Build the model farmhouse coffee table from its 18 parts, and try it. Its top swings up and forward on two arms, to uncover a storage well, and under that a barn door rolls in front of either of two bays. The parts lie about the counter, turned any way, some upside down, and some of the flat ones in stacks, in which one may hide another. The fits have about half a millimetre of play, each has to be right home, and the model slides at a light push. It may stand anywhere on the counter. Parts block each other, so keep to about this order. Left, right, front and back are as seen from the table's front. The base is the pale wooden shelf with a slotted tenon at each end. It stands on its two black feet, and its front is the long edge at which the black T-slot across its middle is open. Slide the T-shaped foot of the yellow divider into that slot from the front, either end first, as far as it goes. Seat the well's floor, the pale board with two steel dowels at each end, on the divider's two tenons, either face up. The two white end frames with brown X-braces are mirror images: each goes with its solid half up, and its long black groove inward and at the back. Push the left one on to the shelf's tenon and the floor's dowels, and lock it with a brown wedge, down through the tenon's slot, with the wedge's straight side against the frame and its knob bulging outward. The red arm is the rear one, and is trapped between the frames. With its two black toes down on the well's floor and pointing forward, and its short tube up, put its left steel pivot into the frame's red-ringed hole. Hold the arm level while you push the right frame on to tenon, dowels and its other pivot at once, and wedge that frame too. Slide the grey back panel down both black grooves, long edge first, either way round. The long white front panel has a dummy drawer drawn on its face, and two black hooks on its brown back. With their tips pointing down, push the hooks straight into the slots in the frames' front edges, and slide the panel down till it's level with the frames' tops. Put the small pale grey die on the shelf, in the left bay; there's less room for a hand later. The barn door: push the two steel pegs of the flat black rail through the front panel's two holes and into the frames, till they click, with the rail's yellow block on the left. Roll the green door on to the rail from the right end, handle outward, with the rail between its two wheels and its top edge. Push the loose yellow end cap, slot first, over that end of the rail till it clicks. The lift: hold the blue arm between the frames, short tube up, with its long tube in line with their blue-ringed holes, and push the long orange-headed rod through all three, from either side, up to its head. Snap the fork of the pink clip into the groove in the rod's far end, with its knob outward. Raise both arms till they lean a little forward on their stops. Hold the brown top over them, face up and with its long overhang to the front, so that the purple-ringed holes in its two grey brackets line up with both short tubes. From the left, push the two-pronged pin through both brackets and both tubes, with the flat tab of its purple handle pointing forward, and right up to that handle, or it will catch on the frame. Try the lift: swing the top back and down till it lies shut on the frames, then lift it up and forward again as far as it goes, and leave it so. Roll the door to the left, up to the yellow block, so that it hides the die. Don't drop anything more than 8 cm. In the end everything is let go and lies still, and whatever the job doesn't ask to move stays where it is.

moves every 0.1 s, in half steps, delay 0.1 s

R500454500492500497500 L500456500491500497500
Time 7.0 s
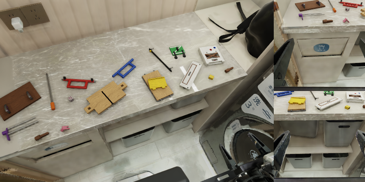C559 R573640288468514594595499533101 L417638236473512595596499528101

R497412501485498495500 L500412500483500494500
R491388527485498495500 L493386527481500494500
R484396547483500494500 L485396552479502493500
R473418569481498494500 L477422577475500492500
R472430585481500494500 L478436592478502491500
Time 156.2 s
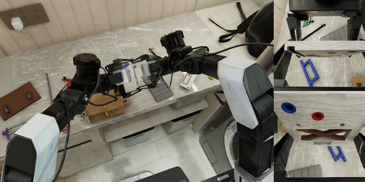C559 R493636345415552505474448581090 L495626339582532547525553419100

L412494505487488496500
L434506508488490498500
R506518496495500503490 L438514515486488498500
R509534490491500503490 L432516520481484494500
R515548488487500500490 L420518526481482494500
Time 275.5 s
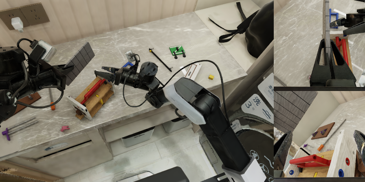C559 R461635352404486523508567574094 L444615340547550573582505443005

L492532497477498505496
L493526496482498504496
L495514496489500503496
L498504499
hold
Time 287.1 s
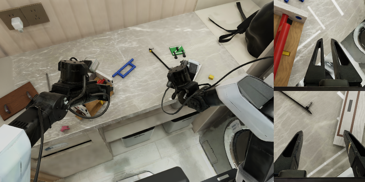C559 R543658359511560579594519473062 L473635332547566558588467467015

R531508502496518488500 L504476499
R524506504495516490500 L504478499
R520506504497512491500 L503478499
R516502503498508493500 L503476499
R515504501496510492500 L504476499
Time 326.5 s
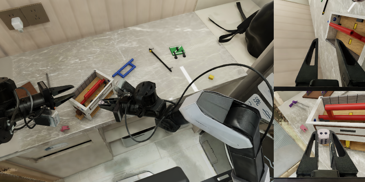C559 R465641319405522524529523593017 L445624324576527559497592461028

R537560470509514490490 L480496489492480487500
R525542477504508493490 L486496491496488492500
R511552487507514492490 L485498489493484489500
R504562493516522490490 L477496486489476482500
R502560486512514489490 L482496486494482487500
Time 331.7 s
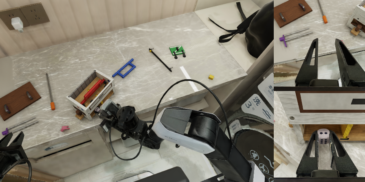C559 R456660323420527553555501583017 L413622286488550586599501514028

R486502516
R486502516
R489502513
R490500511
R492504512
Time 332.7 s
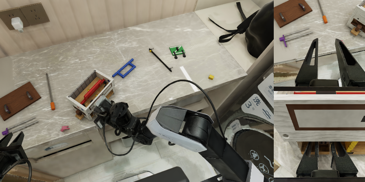C559 R451661326420527553555501583017 L413622286488550586599501514028

R503502505
R503502505
R503502505
R503502505
R503502505
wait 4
R500500500500500500514
R500500500500500500511
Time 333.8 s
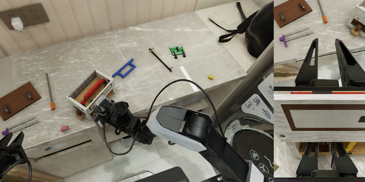C559 R452661327420527553556500583019 L413622286488550586599501514028

R500500500500500500507
hold
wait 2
R520496485
R539492471499500502500
R552490464497502501500
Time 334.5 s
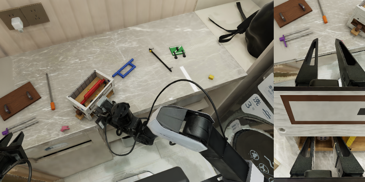C559 R455662325420528553555500583027 L413622286488550586599501514028

R552486464498504499500
R558492490494506494491
R562494516489510490491
R561494533489512490495
R558494542490510492500
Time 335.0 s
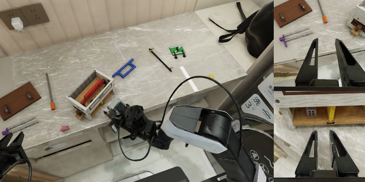C559 R469660324426536556561501579019 L413622286488550586599501514028

R556496548492508493500
R555496552494510492500
R553494551494508494500
R552494553493508496500
R551492557496508494500
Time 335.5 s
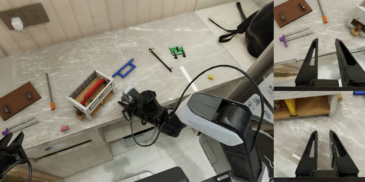C559 R483661336432545558566503575019 L413622286488550586599501514028

R549492556496508494500
R549492556495508496500
R549492556497508497500
R549494556497508497500
R548496558496506494500
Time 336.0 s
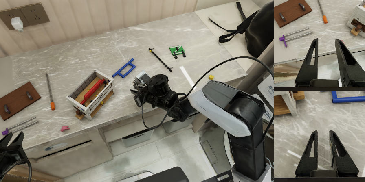C559 R494661349437551559570503572019 L413622286488550586599501514028

R548498558496506494500
R548496558495508496500
R548496558495508496500
R546496557496506494500
R546498557496506494500
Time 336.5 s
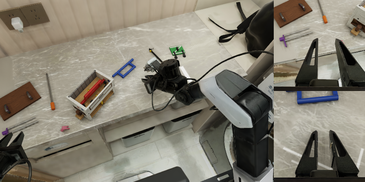C559 R506661363443557559573503568019 L413622286488550586599501514028

R548498560496508494500
R546500557496508494500
R546500557494508494500
R544500557494508494500
R541496554495508496500
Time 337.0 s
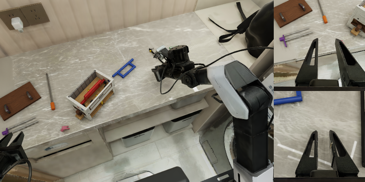C559 R518661377450563559577502563019 L413622286488550586599501514028

R526496536497506497500
R522498528496506494500
R521500526496506494500
R521498526497506495500
R520500523497504495500
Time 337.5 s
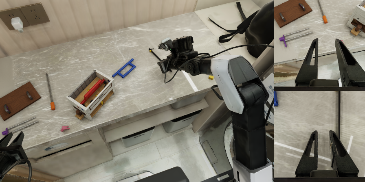C559 R524661384455567559580501560019 L413622286488550586599501514028

R513500517497504497500
R510498514
R511500512497504497500
R511500512
R510500514499504497500
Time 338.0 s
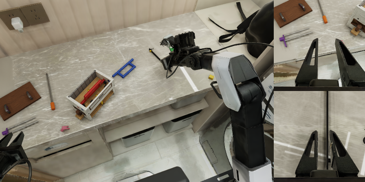C559 R527661387458570558582501558019 L413622286488550586599501514028

R509500511
R504500506
hold
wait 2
R494512504
R488526511
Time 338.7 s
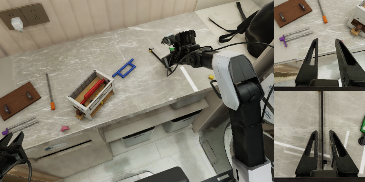C559 R528661389460571558582500557019 L413622286488550586599501514028

R485534512501498498500
R488534511
R489522509
R489514507
R492504506
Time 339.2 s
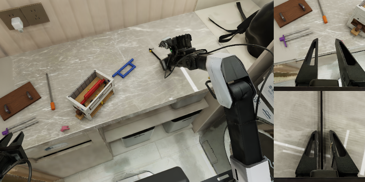C559 R526668392460571558582500557019 L413622286488550586599501514028

R493500502
R494500500500500500482
R496500501500500500482
R494500500500500500494
R496500499
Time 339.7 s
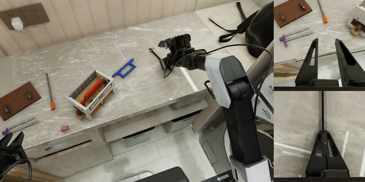C559 R526668392460571558582499557003 L413622286488550586599501514028

R496500499
R496500499
R497492497
R497482497
R497466497
R496452499
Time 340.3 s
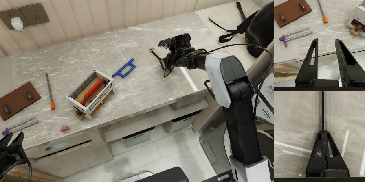C559 R526668391461573557582500557003 L413622286488550586599501514028

R494438504
R494436504
R495458503
R496480501
R496494499
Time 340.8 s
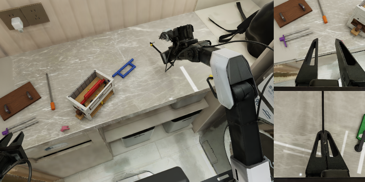C559 R526658392461571558582499557003 L413622286488550586599501514028

R496496499
R496494499
R496496499
R496496499
R496494501
R496494501
R496496501
R496496499
R496496499
R496496499
R496494501
R496494501
R499496483502484501498
R505498466501470503498
R512496456499466504498
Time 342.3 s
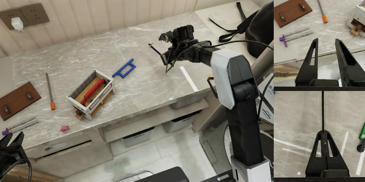C559 R525658388454572552575500566003 L413622286488550586599501514028

R519492456499468502498
R514490452499468502498
R513490447499466502498
R515492448499466502498
R514492450499468502498
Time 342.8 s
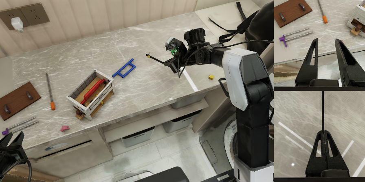C559 R528657375439571535550500587003 L413622286488550586599501514028

R514494452499468502498
R513494454499468502498
R512500458499468502498
R511504459497466501498
R509508467497466501498
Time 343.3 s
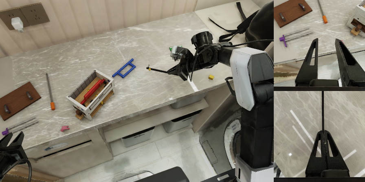C559 R530657363430570514519500598003 L413622286488550586599501514028

R509516473497468503498
R506522483497468503498
R503524491497472501498
R501518498497482501498
R500514500497494501498
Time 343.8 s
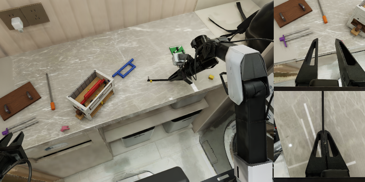C559 R531662358429570493493502600003 L413622286488550586599501514028

R501512503
R502512501502498501498
R501514503
R499514502
R500512500
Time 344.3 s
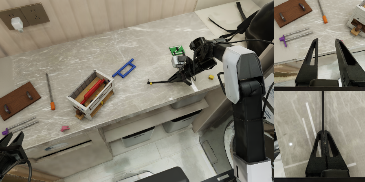C559 R531665358429570493491501600003 L413622286488550586599501514028

R500506500
hold
hold
hold
R499506502
R499510502
